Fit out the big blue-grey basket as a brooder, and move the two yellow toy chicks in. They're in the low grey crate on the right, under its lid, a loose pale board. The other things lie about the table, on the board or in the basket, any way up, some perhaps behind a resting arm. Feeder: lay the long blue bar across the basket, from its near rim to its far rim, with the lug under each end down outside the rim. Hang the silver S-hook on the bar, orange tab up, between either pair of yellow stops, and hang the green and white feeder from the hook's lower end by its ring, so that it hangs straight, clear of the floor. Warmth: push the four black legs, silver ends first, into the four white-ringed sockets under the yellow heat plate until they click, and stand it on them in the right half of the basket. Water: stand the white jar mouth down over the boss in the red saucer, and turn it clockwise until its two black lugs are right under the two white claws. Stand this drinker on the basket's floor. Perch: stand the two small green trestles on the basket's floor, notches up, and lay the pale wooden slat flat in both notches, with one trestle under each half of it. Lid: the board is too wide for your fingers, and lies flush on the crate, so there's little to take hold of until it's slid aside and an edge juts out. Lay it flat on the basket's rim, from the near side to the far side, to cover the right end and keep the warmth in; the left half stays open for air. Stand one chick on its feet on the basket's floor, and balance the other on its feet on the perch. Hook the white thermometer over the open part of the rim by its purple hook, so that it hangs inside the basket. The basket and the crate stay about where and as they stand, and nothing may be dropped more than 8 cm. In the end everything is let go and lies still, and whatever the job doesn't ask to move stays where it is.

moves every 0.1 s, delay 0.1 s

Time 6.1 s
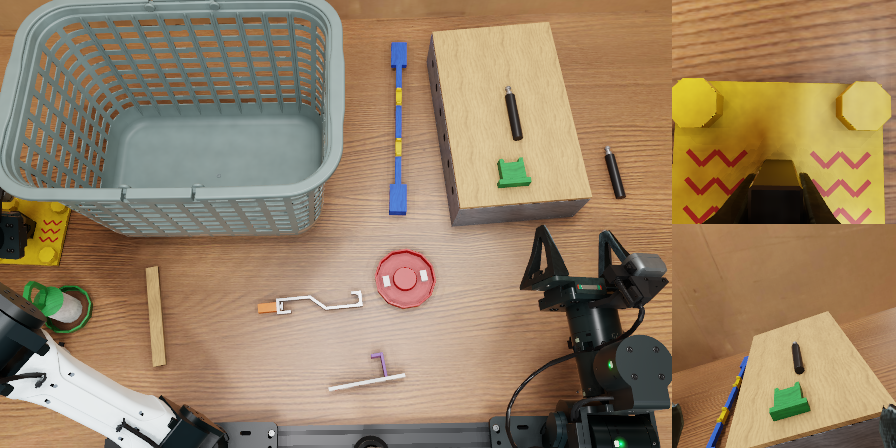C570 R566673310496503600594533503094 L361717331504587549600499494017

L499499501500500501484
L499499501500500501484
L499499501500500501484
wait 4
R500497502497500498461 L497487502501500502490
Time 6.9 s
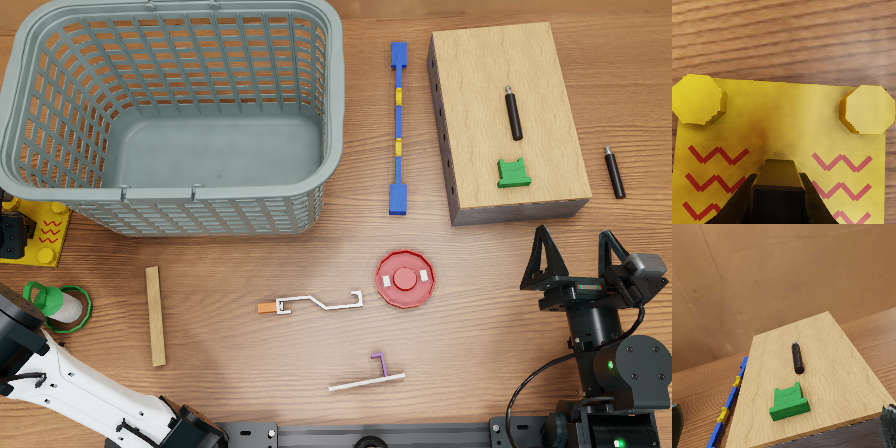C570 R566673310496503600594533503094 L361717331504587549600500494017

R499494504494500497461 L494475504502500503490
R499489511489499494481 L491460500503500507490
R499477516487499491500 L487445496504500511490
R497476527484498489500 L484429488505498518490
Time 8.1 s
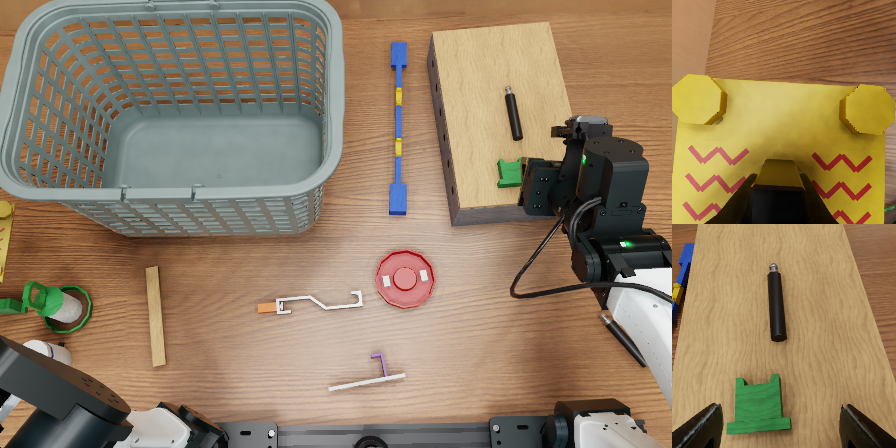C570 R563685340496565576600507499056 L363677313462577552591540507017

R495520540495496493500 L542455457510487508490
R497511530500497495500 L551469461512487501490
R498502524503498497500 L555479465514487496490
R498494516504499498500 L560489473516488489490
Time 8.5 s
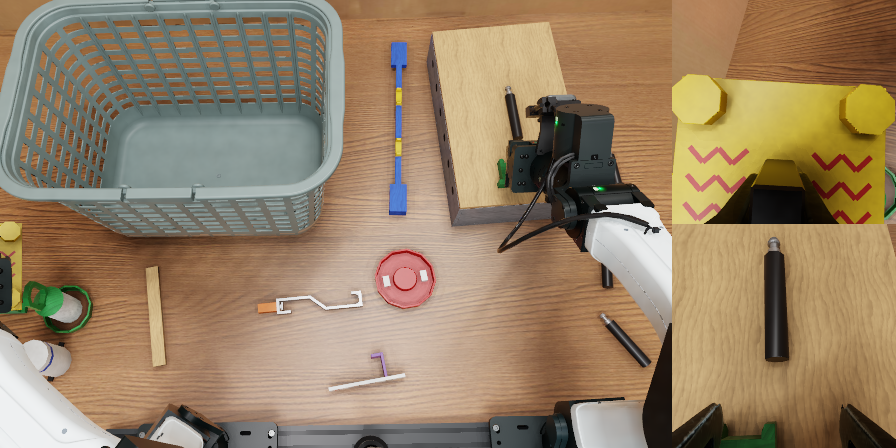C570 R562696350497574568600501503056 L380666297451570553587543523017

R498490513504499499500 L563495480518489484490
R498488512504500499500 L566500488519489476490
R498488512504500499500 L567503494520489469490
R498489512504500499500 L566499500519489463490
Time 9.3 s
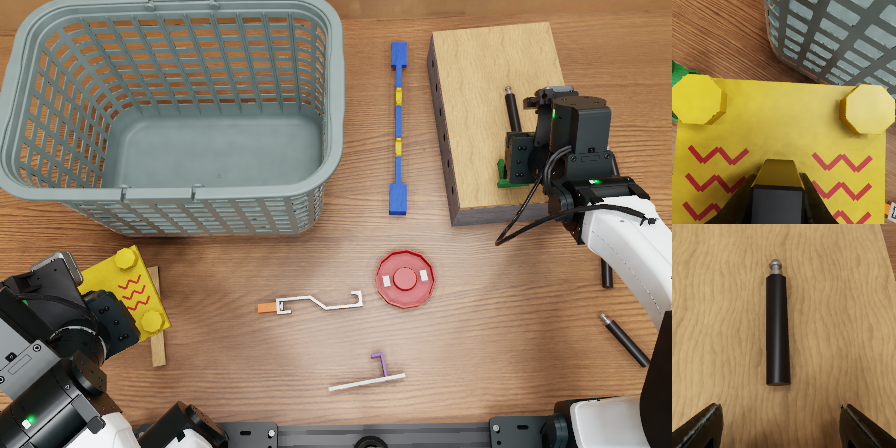C570 R562694353498571570600500503056 L421673288485581557587483547017

R500499501 L553486507500484454490
L551484506495483455490
L550483506492482456490
L550482507487482458490
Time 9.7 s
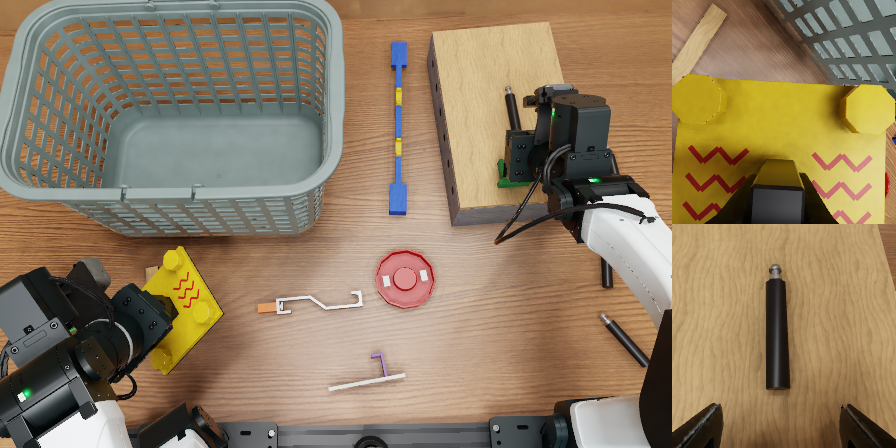C570 R562694353498571570600500503056 L438676287516586548563453562017

L551482507483482459490
L553481508478483461490
L556481509474483462490
L559481511470483466490
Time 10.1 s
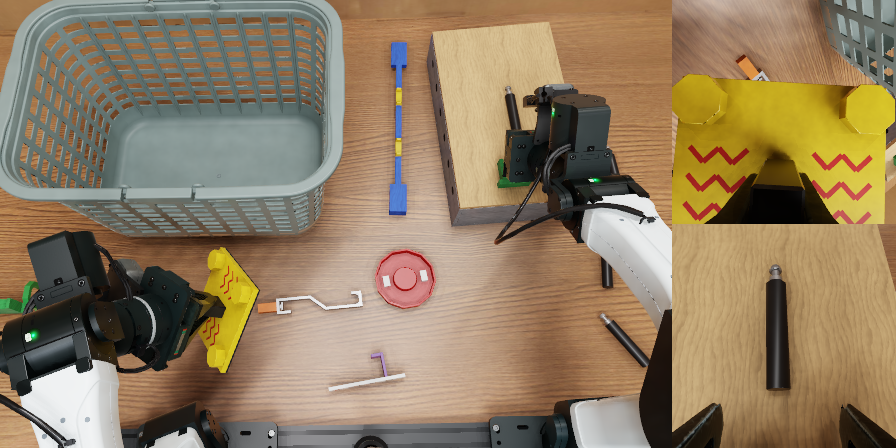C570 R562694353498571570600500503056 L453676288543585530535454581017

L562481513467482469490
L560482515466480475490
L557481514465479478490
L545482510470480483490
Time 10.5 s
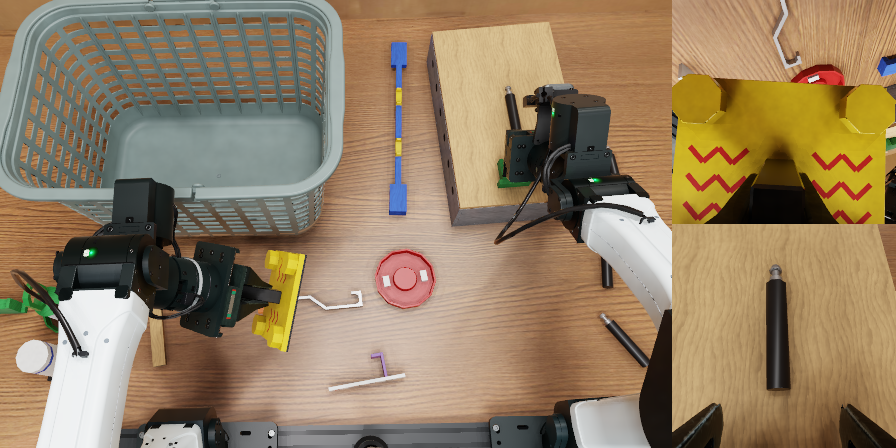C570 R562694353498571570600500503056 L471677291561579505516481597017

L534483508476482487490
L521481506486487490490
L513480505494492492490
L509480505499495493490
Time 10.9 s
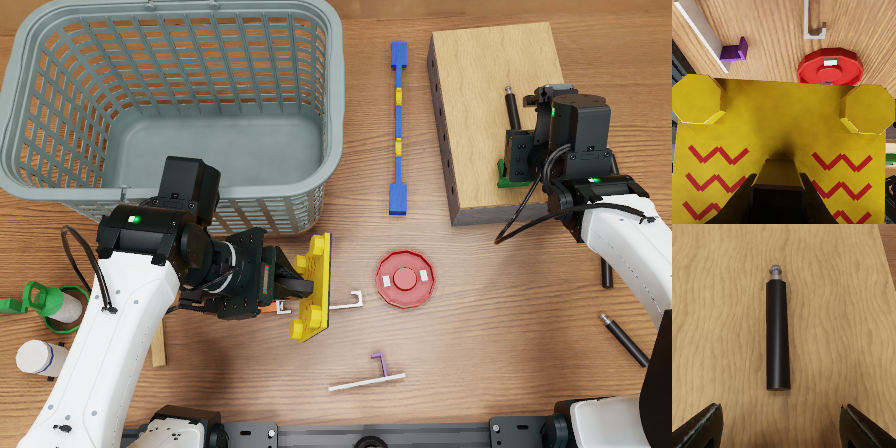C570 R562694353498571570600500503056 L480677293566575495501506600017

L508481505501498493490
L508481505502499493490
L508481505503500493490
L506485502502500494490
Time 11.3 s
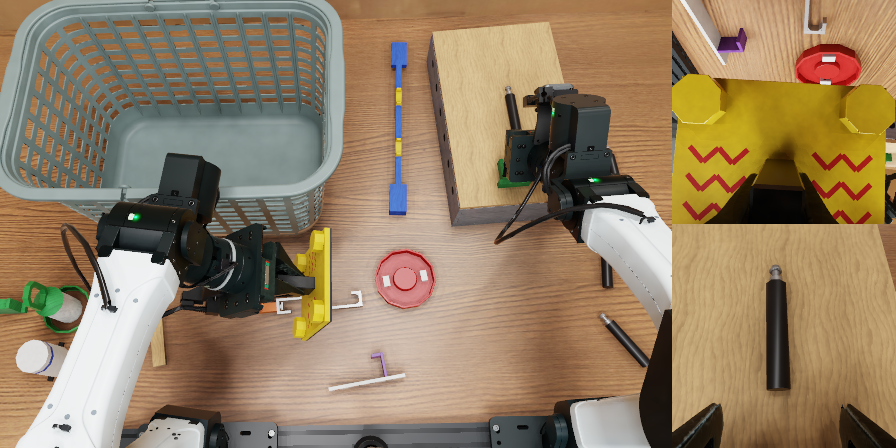C570 R562694353498571570600500503056 L480676294567574496498507600017

L504491500501500496490
L502494499
L501496500
L500497500
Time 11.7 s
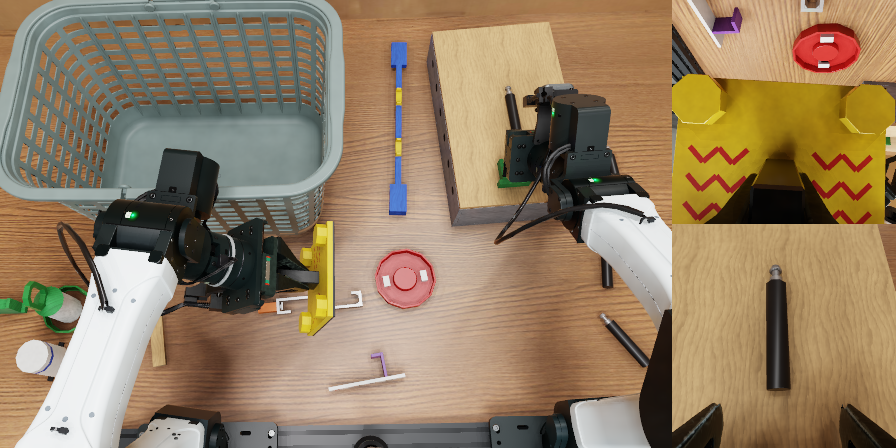C570 R562694353498571570600500503056 L482673294570571497498506600017

hold
hold
hold
hold
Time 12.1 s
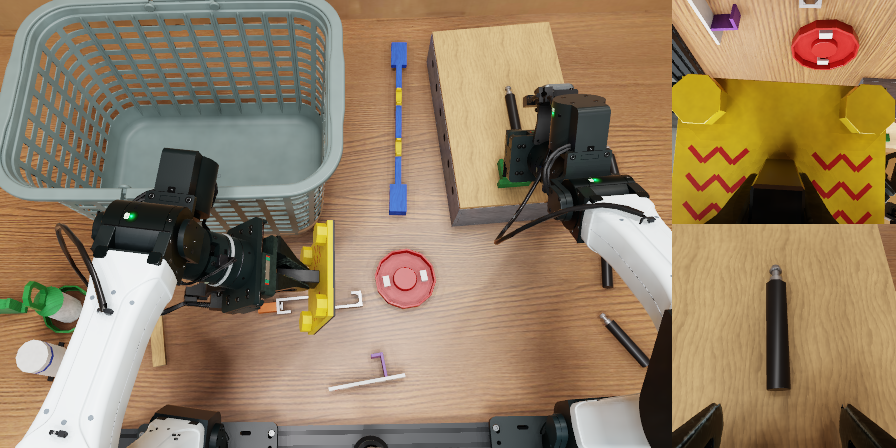C570 R562694353498571570600500503056 L482672294571571497498505600017

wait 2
R499504507500498501500
R499508513500497501500
R499516520
R500520522
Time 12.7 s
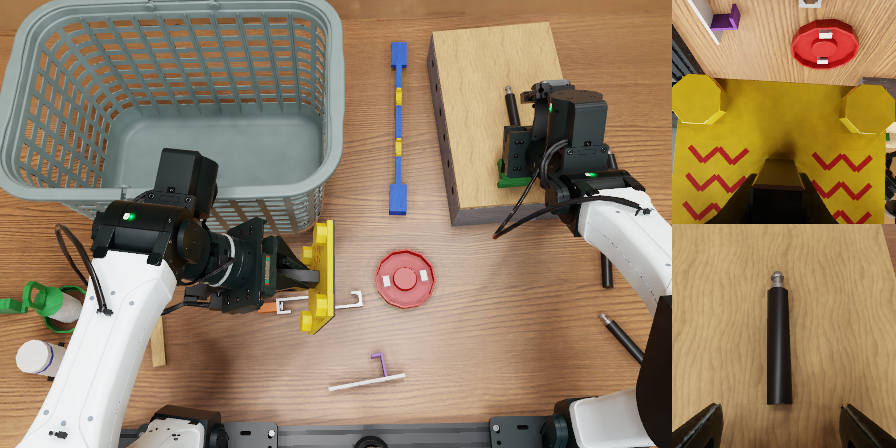C570 R561695356498571571600499504056 L482672294571571498498505600017

R499519518
R499515513
R500507507
R501502504
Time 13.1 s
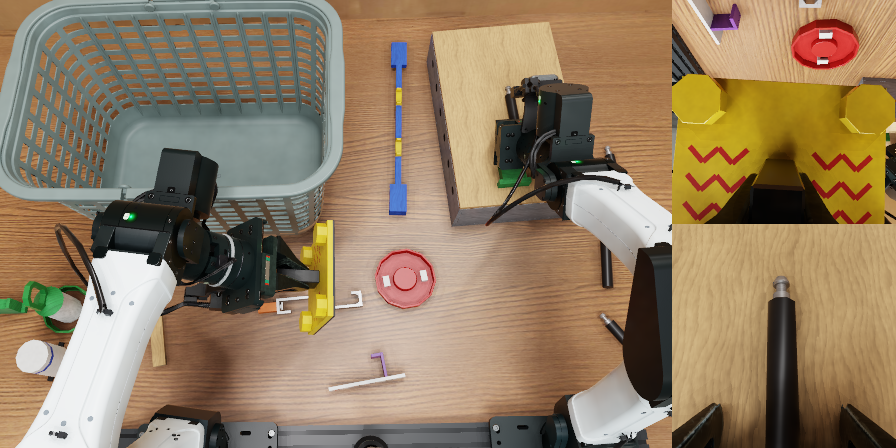C570 R561701362497571570600499505056 L482672294571571498498505600017

R502501501
R502501500
hold
R501502500
R501501500
hold
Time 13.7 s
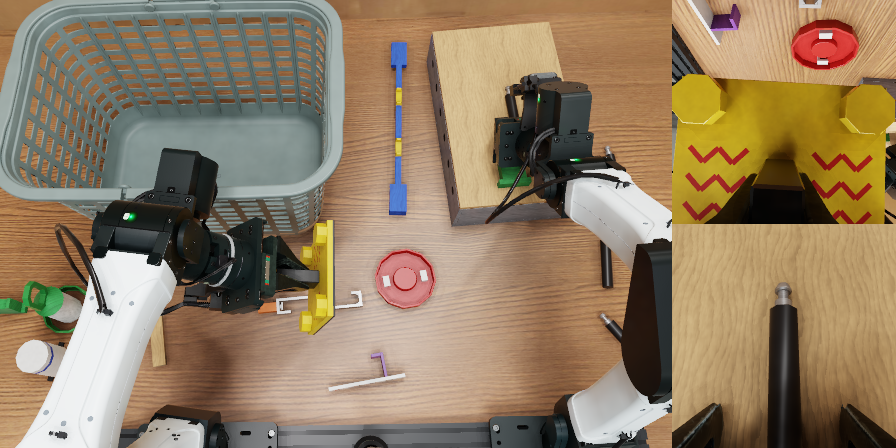C570 R560702363496571571600500505056 L482672294570571498498505600017

hold
hold
R502501499
R502501499
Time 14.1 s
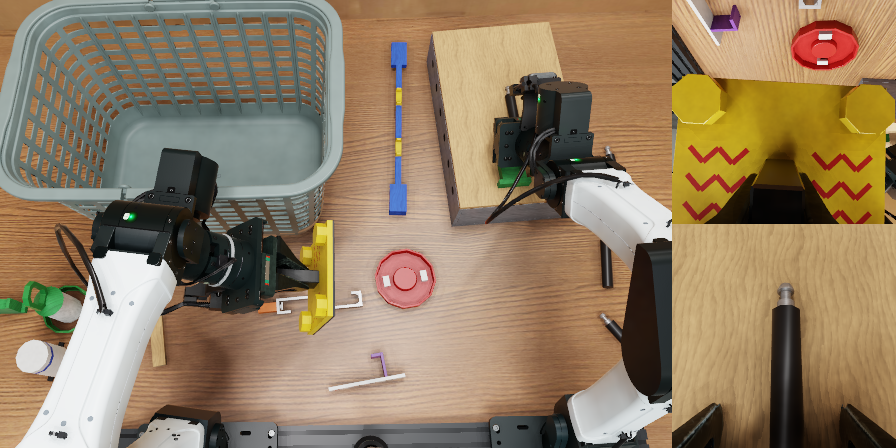C570 R560701363496571571600500506056 L482672294570571498498505600017

R502501499
hold
hold
R500501499500500499460
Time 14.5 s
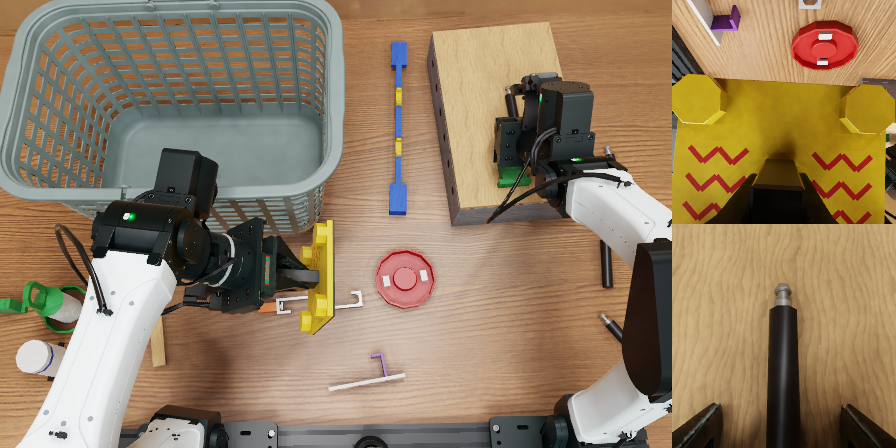C570 R560701363496571571600500506056 L482672294570571498498505600017

R500501499500500499460
R500501499500500499465
R500501499500500500483
R500501499499500500486
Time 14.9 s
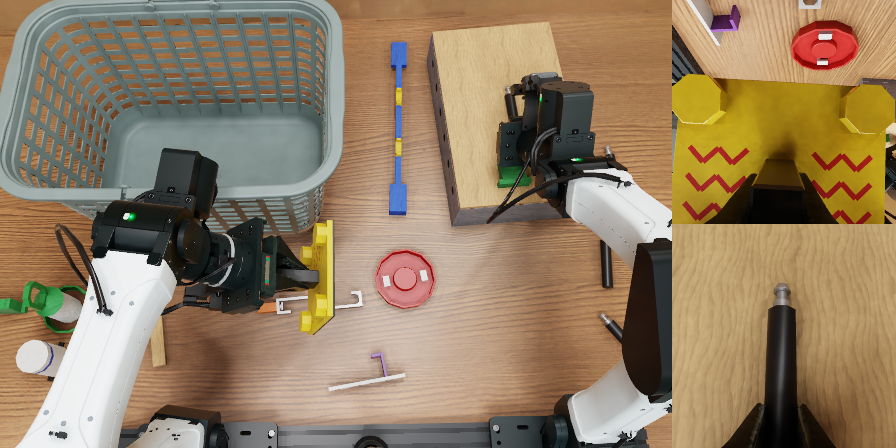C570 R560701363496571571600500506014 L482672294570571498498505600017

R500502499499500500486
R500501499500500500486
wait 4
R500494499
R500487498
R496474495501496499490
R491462491502493499490
R478459480502483500490
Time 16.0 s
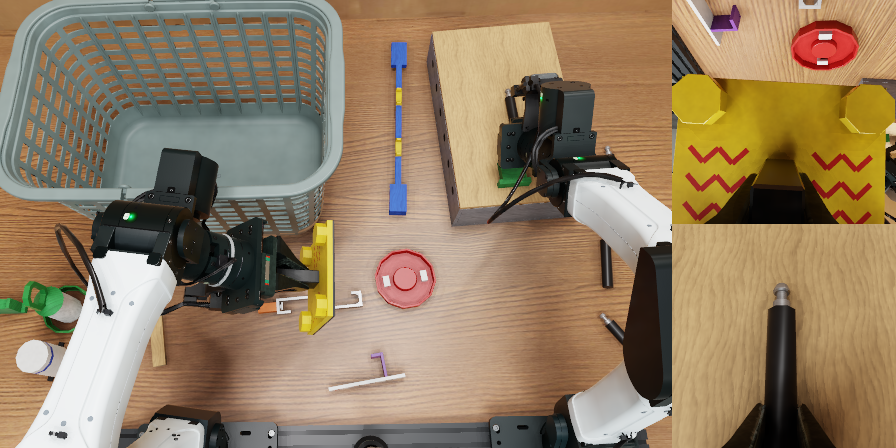C570 R561701361496573568600499507014 L482672294570571498498505600017

R467457473504475501490
R456463464504466502490
R447476455502460503490
R443492447499455503490
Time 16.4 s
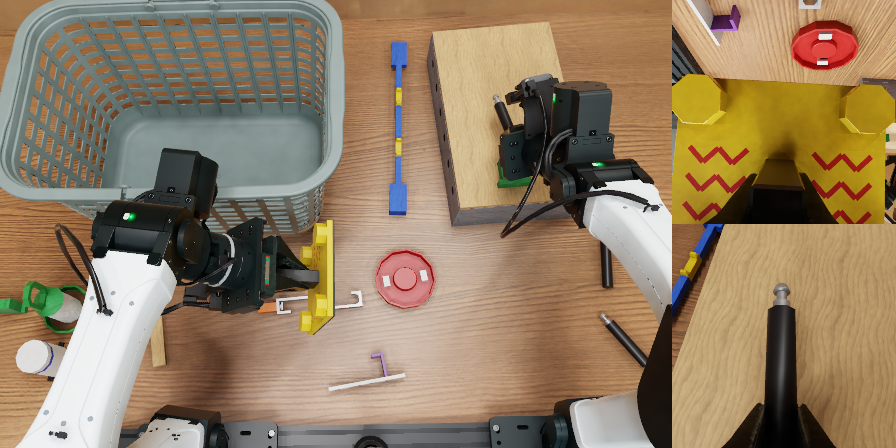C570 R554691352482574565596499528014 L482672294570571498498505600017

R442499444499452504490
R443498444503451506490
R444496443506450509490
R445495440508450512490
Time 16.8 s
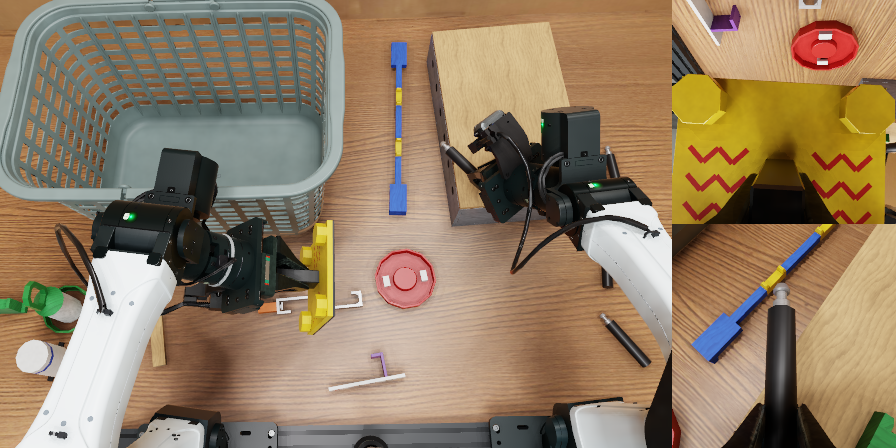C570 R539693336454575547575504566014 L482672294570571498498505600017

R445493438509450514490
R445492436510451517490
R446491436510453519490
R449489443509460519490
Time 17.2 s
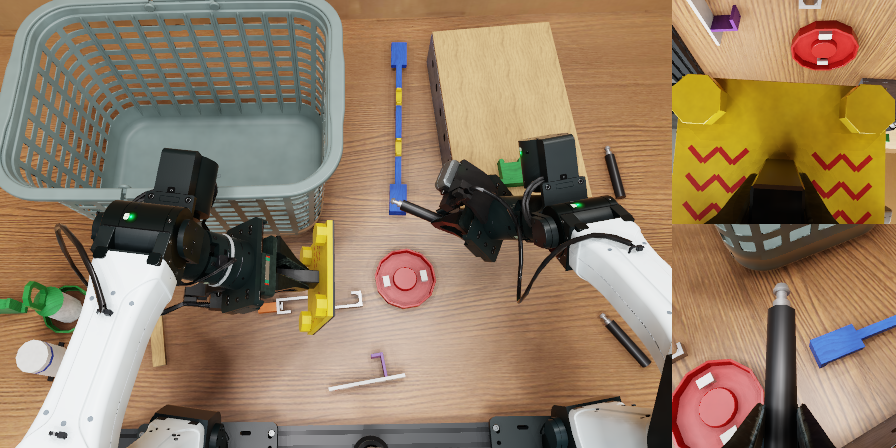C570 R525695319429567523536506593014 L482672294570571498498505600017

R453487450508465518490
R459485465506476515490
R464485477504484511490
R473488485500491507490
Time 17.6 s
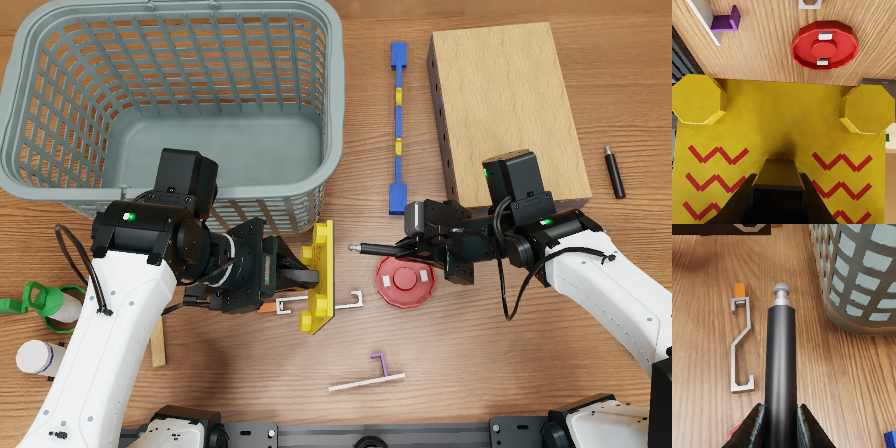C570 R511692308416555504504498600014 L482672294570571498498505600017

R481491489497495505490
R488493493496498504490
R492494494496499503490
R494495493496499502490
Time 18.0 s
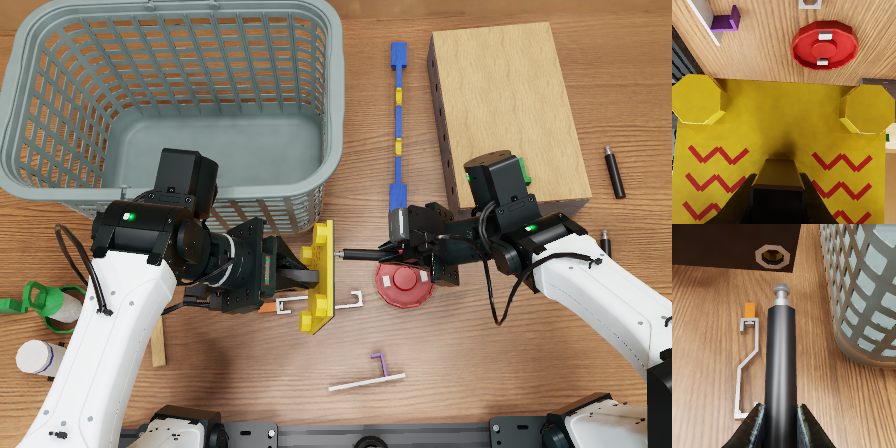C570 R506691306415552502499495600014 L482672294570571498498505600017

R494495493496498502490
R495495494497498502490
R495495494497498502490
R496495495497498502490
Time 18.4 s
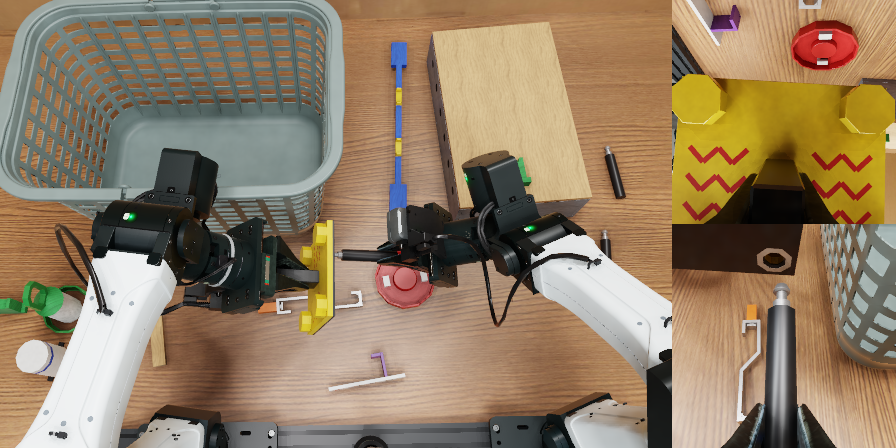C570 R505690306414552501499496600014 L482672294570571498498505600017

R497496497498499502490
R498496499
R498496500
R499497501
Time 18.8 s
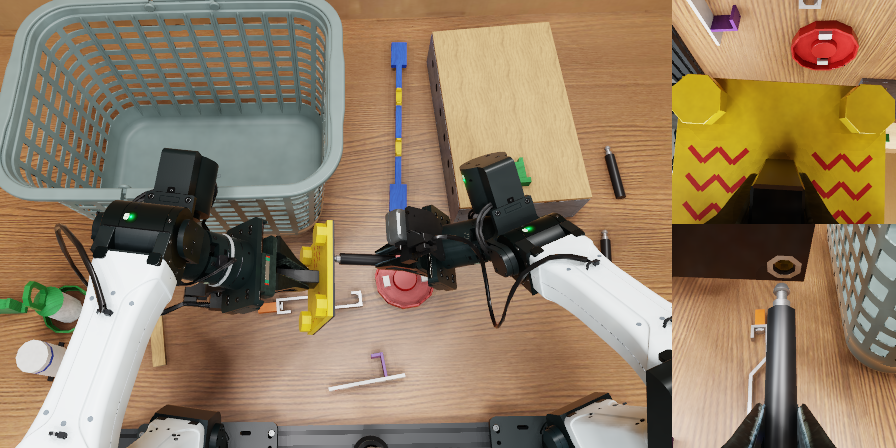C570 R505690304414551499498500600014 L482672294570571498498505600017

R499497502
R500498502
R500498502
R500498502
R500498502
R500498502
R500498501
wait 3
R497502499499500500490
R493504497498501500490
R490505495496501500490
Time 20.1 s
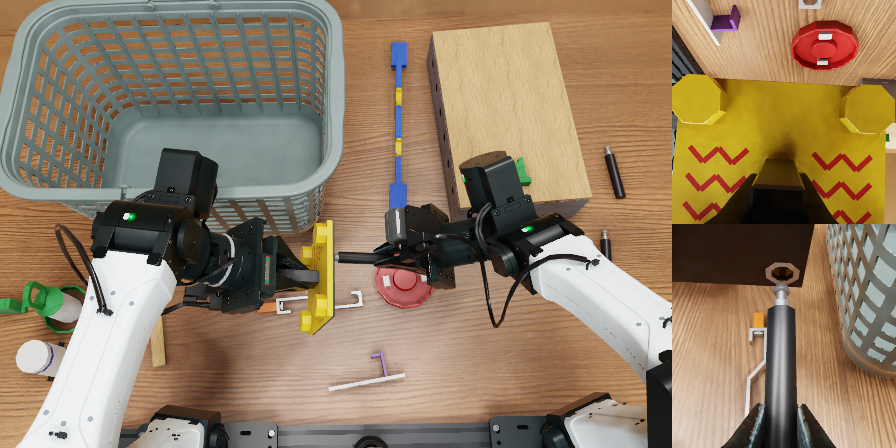C570 R504689305413549499498498600014 L482672294570571498498505600017

R490508494494502499490
R494509496494503498490
R496507498495502498490
R498508497495501498490 L502500498
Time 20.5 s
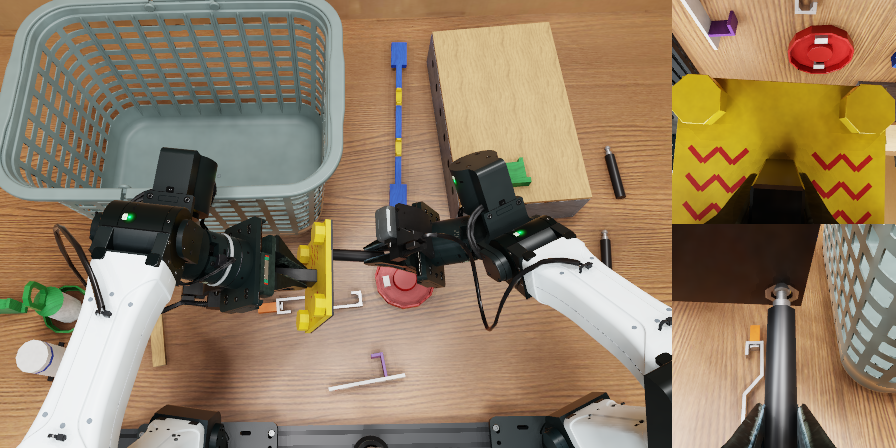C570 R501688305412548500499498600014 L481672295569572499498504600017

R499507496496501498490 L503500498
R499507497497501498490 L503500498
R499507497497500498490 L503500498
R499507497 L503500498
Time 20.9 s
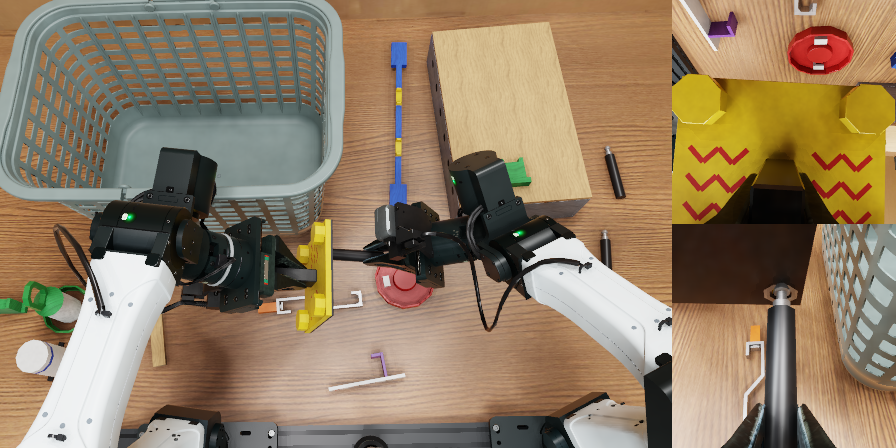C570 R501688305413548500500499600014 L481672295569573499497504600017

R499507497 L502500498
R499507497 L502500498
R499506497 L502500498
R499504497 L502501499
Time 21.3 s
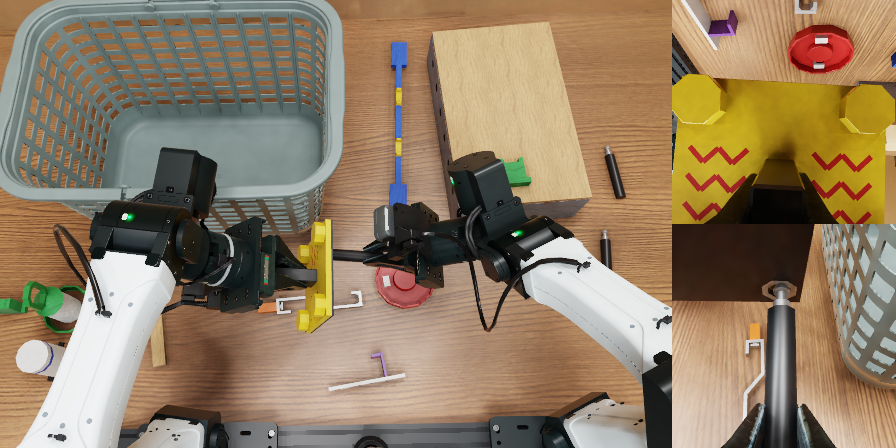C570 R500689305413549500500500600014 L481672295570572499498504600017

R500502497 L501502499
R502502500 L499503499
R502503501 L498503500
R502503501 L498503500
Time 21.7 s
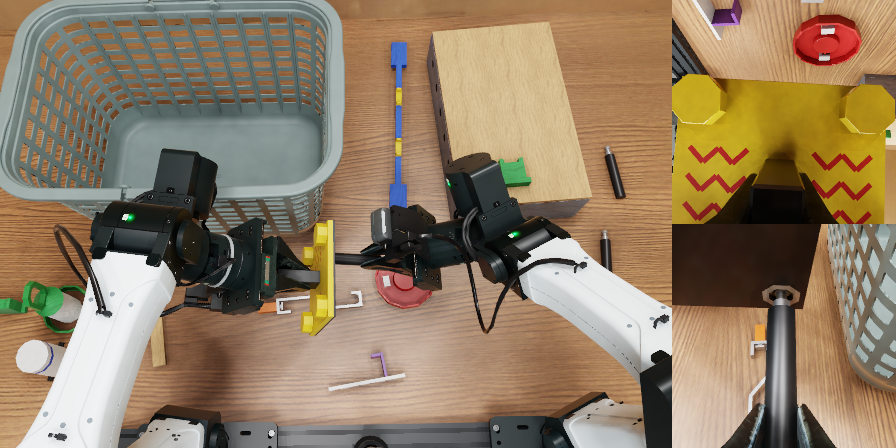C570 R500689304413549498499501600014 L482672294572570497498506600017

R502502501 L498503500
R502502501 L498503501
R502502501 L498503500
R502502501 L498503500
R502502501 L498503500
L498502500
L498502500
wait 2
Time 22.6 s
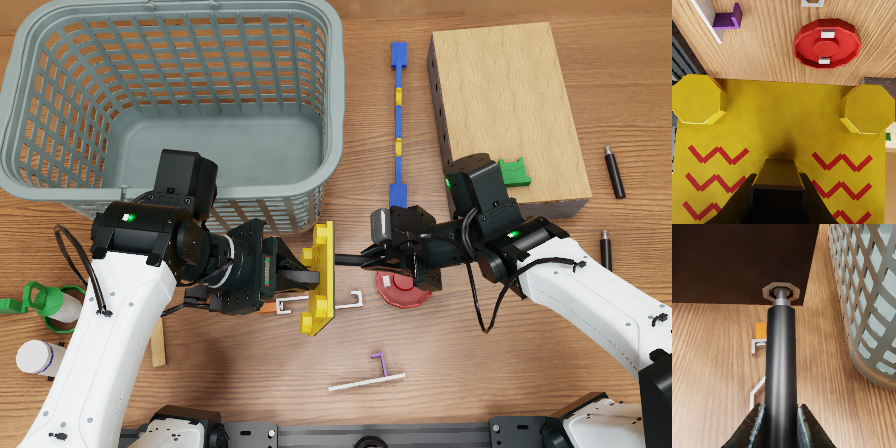C570 R500689304413550498499501600014 L482672294571571497498506600017

hold
hold
R497499499
R494498499
R495498499
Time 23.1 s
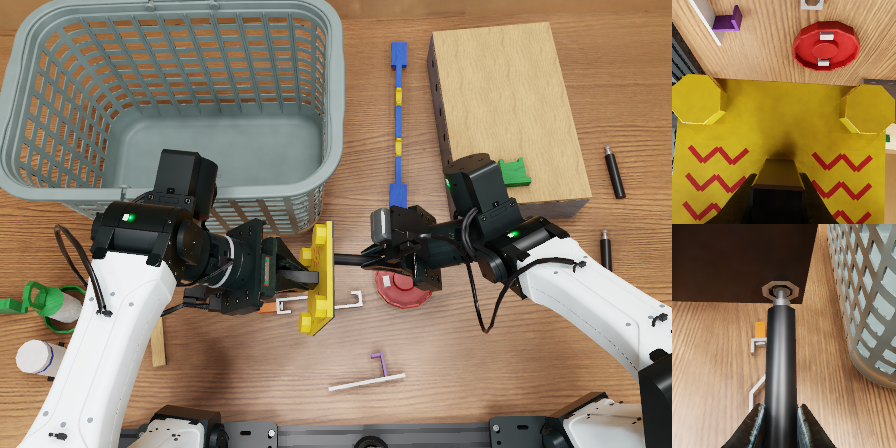C570 R500690304413550499499501600014 L482672294570571497498506600017

R493497500
R490496500
R490496500
R490495501
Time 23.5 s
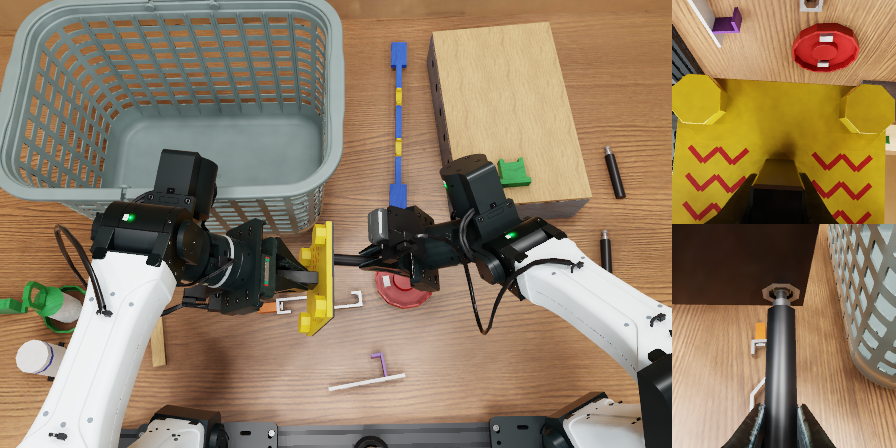C570 R499690304414550499500502600014 L481673294570571497498506600017

R489495502
R490495502
R488494502 L501498501
R486492502 L502497501
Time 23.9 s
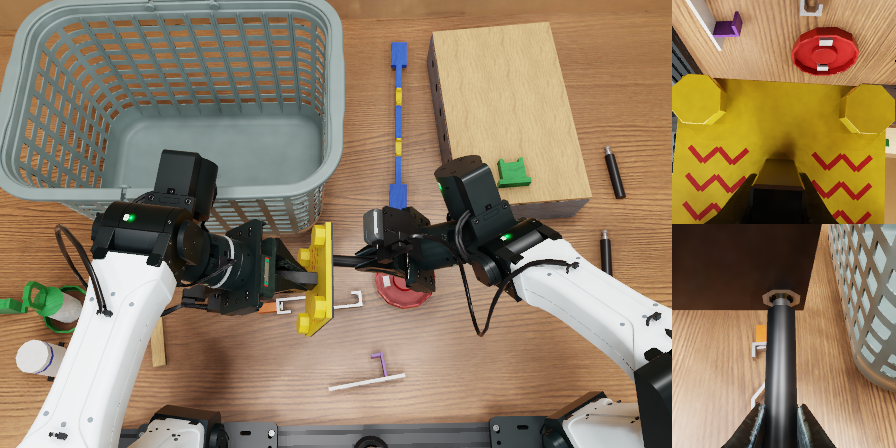C570 R498690304414551499500503600014 L481673294569572498497506600017

R487492502502500502490 L502497500
R489491502502500502490 L503496500501500497490
R492491502 L503496500501500497490
R493492502 L503496500
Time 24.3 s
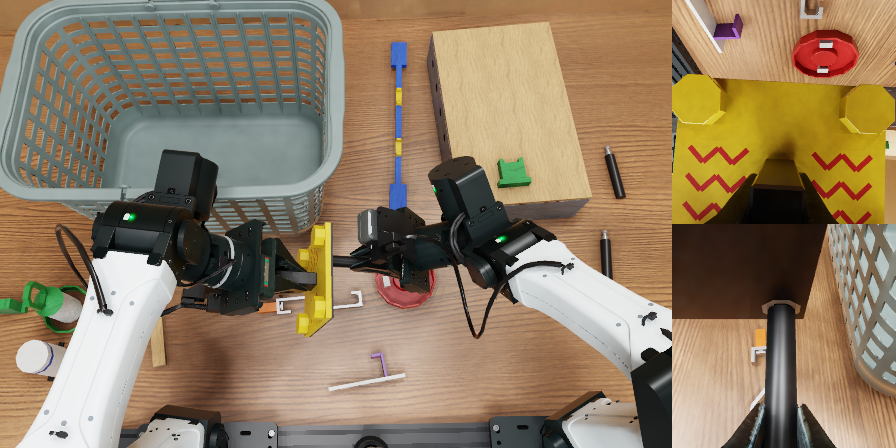C570 R496690304414550499500503600014 L481673294569573497497506600017

R494493502 L502497500
R494493502 L502497500
R494493503 L502497500
R495493502 L503497500
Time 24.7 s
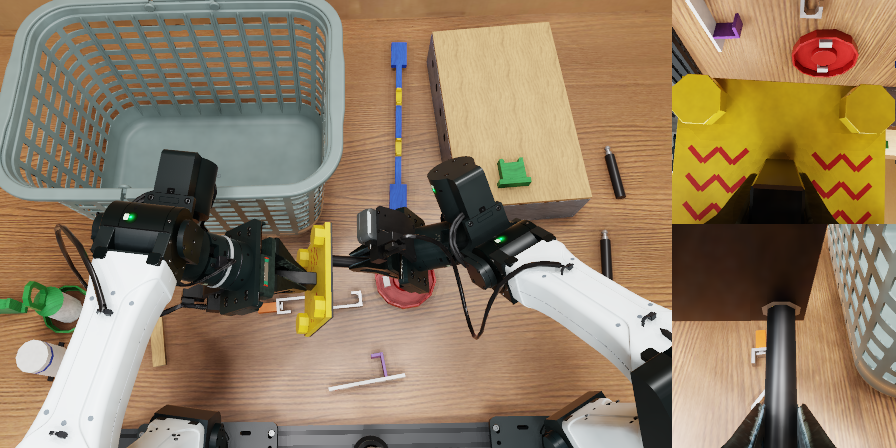C570 R496690304414550499501503600014 L481673294569572497497506600017

R495493502502499502490 L503497499
R496494501502498502490 L503497498
R496494501502498502490 L503497498
R496494501502498502490 L503498498
R496494501502498502531 L503498498
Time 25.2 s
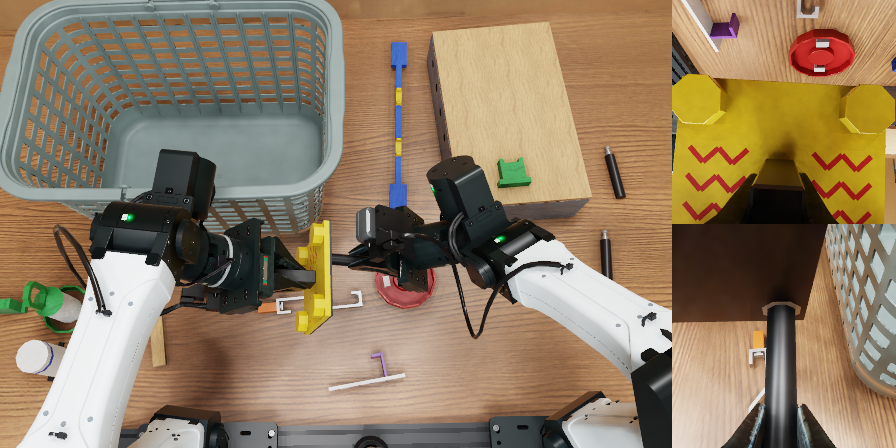C570 R496690304414551500501503600014 L481673295569572498497505600017

R496494501502498502531 L503498498
R497495500501498502522 L502499498
R501501498 L497504499500500503490
R502503498 L495505500500500505490
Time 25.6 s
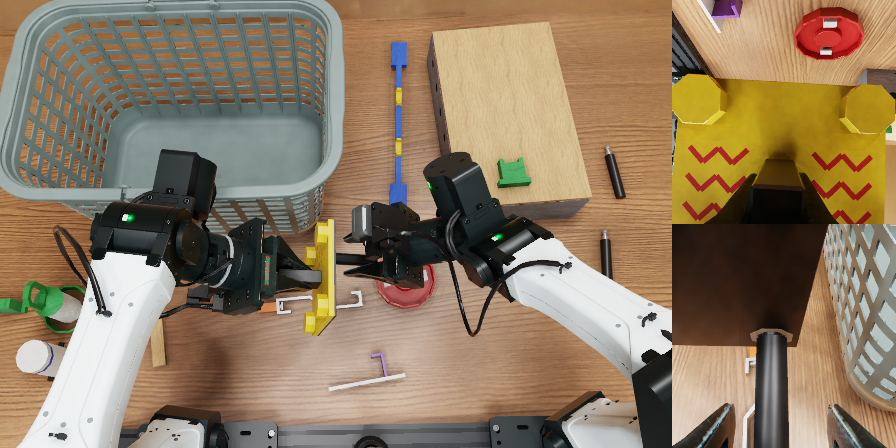C570 R494687305413549500500500600044 L483671294573568497498506600017

R502502498 L495506501500500505490
R509502497 L495505501500500505490
R516500496 L496504501500500504490
R529503495499502498500 L497503501
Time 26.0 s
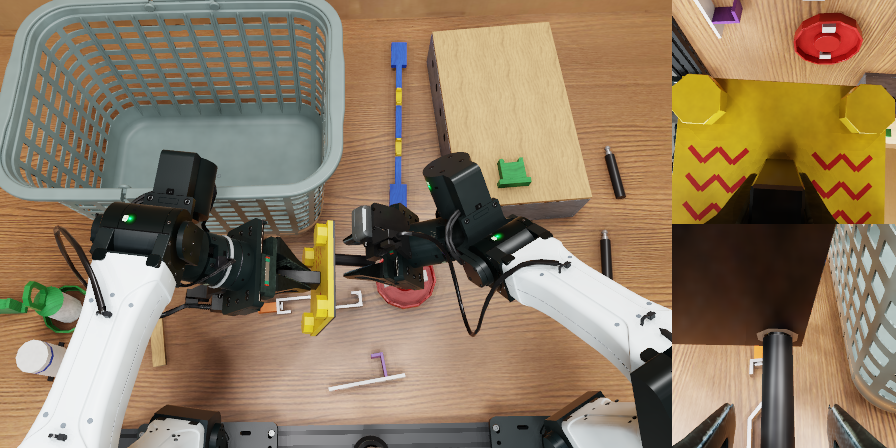C570 R494688304413549498499502600044 L482672294572569497498506600017

R540503494499504498500 L498502501
R551506494498509497500
R556511495497513497500
R561518497494520495500
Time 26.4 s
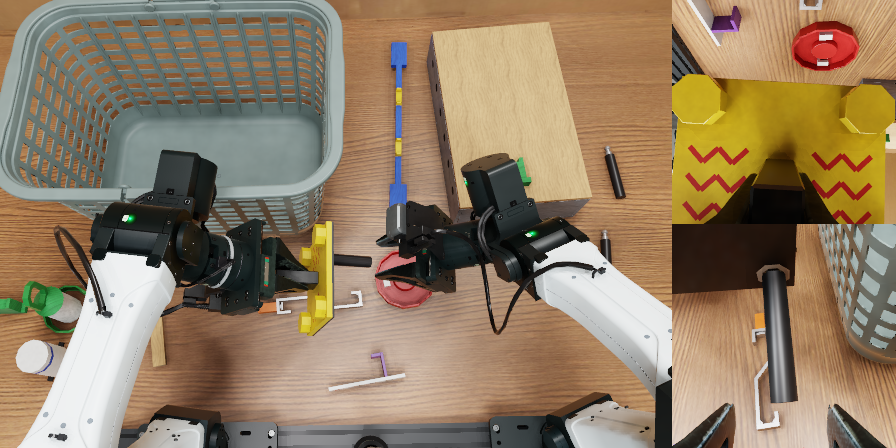C570 R507689304415552503508507599044 L482672294570571498498505600017

R563523497492525494500
R564526496491529493500
R565528496490531493500
R566529494490534493511
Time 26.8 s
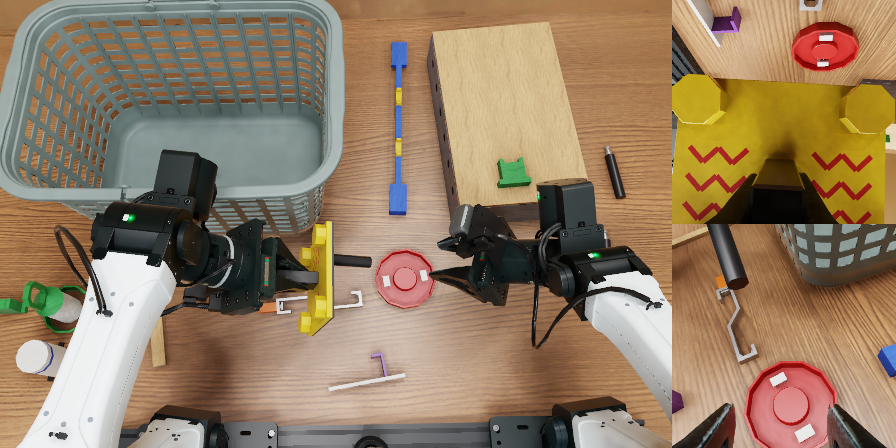C570 R527694305420556522535513593044 L482673294570571498498505600017

R566530492490535493511
R566530489491537493505
R565530489491538492500
R566529487492539492500
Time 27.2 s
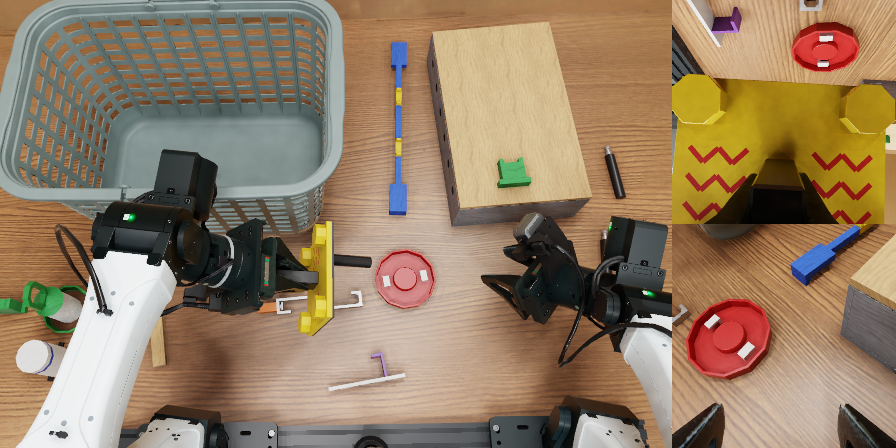C570 R549700305437563547569516571054 L482673294570571497498506600017

R567528486493540492500
R567526482494540492500
R567524480495541492500
R564522479496540491500
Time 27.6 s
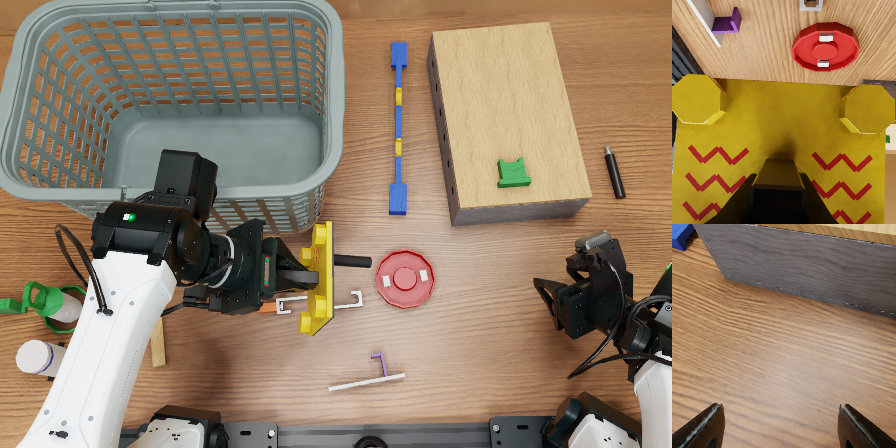C570 R571706303467568566593511535054 L482673294570571497498506600017

R562521478496539492500
R549523483496532494500
R539526488495526497500
R521526493494517500500
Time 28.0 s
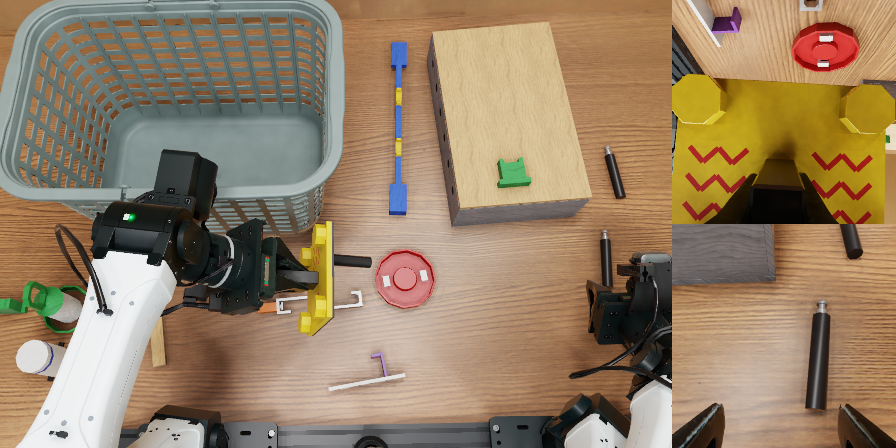C570 R591708301501567574600499500054 L482673294570571497498506600017

R511524496494512502500
R503520493495508503500
R499515492496505503500
R497513491496504502500
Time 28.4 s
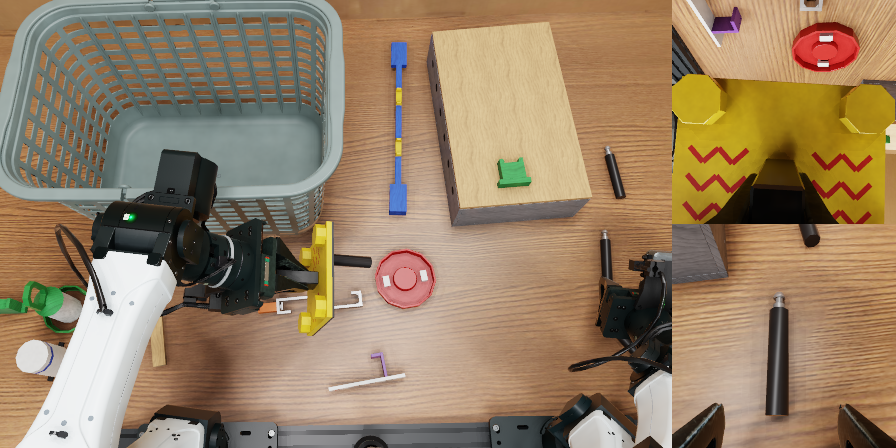C570 R596712302508569572599499490054 L482673294570571497498506600017

R497512492496503501500
R497511492497503501500
R497511492497503501500
R498508494498502501500
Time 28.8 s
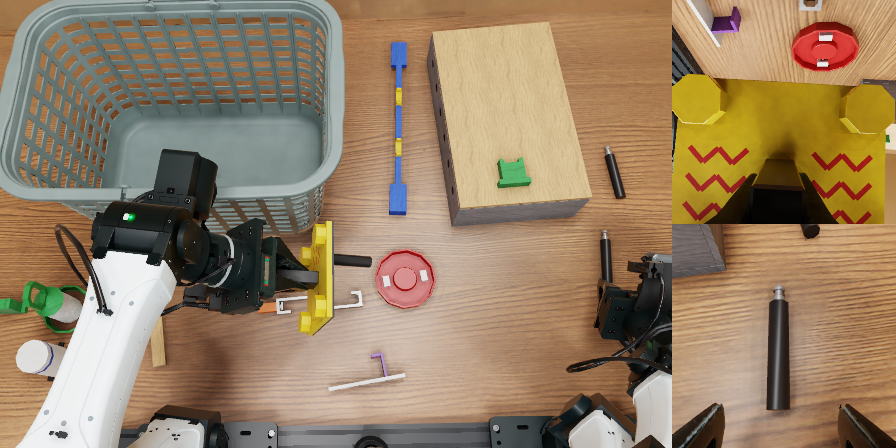C570 R595714301509570571599500488054 L482673294570571498498505600017

R499503497
hold
hold
hold
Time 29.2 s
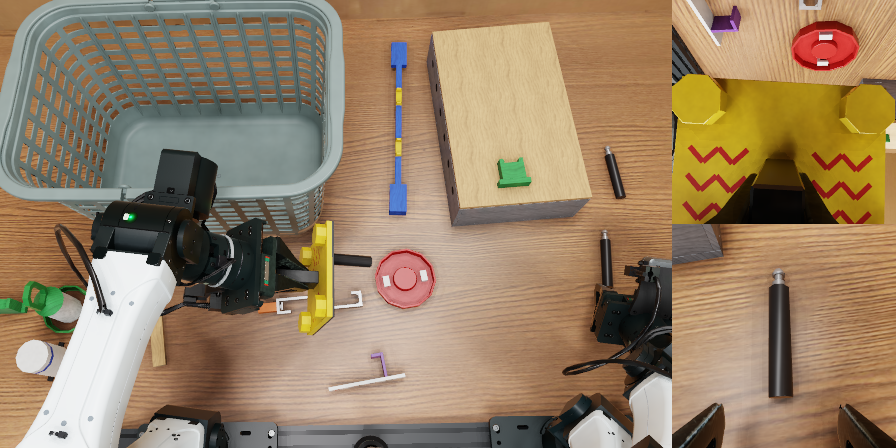C570 R595715300510571570599500486054 L482673294571571498498505600017

hold
hold
R500505505
R501509511499499500500
R501518515
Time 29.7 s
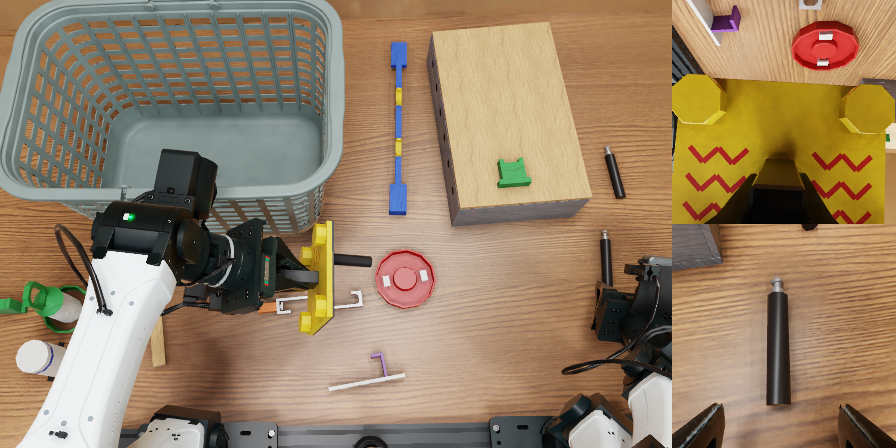C570 R595715301510569571599498487054 L482673294571571498498505600017

R501523517497500502500
R503520515
R503516512498502502500
R503509507
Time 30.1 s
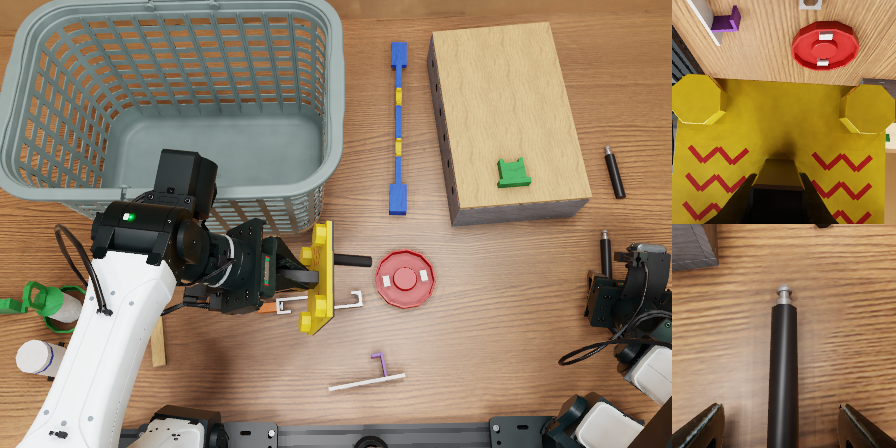C570 R595721307508570571599499490054 L482673294571571498498505600017

R502505502498502501500
R501503499
R501502499
R502501501
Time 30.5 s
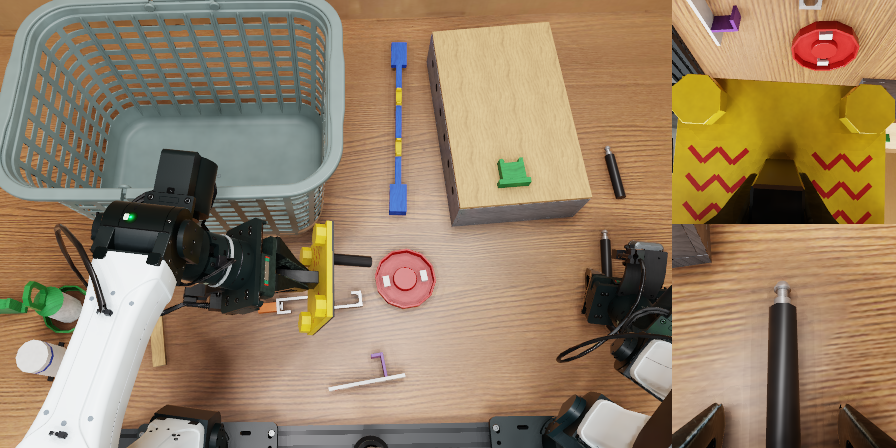C570 R596723308509571570599499488054 L482673294571571498498505600017

R502501501
R502501501
R502501501
R502501501
R502501501
R502501501500500500460
R502500500500500500460
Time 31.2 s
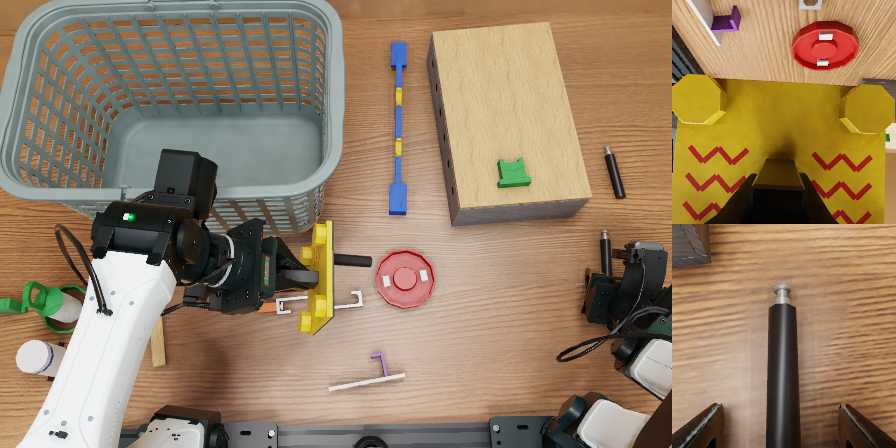C570 R596723308509571570599500488044 L482673294571571498498505600017

R501501499500500500466
R501500499500500500484
R501500499500500499486
R501500499500500499486
